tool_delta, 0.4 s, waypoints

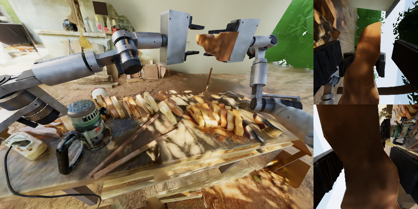R 212 27 445, -97 8 -22, 10 99 -7, 64. L 160 23 466, 84 -2 54, -7 -99 7, 72. Base. Head -10 37. Camera 510, 4 60 80, 100 -7 0

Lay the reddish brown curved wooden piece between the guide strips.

R500500500500500500489 L500487527502499499500 B500500500 E500500
